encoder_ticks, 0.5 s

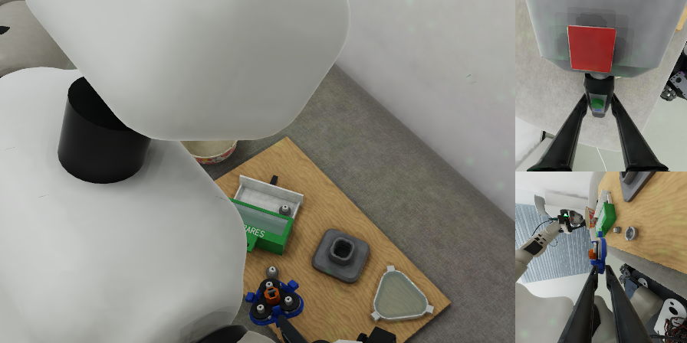R joints 6 -36 25 -9 93 15 40, 141 -76 97, 21 92 -33, 0 -34 -94, 7. L joints -64 54 -106 53 -23 -36 -28, 248 345 65, 18 -28 -94, -96 -26 -11, 31. Camera -46 -261 819, 34 44 -83, 79 -61 0
2112,1636,2334,1950,3105,2220,2506,7,1325,2663,847,2657,1784,1641,1735,31

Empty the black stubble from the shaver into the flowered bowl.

2112,1636,2334,1950,3105,2220,2506,0,1297,2634,731,2690,1711,1663,1705,0
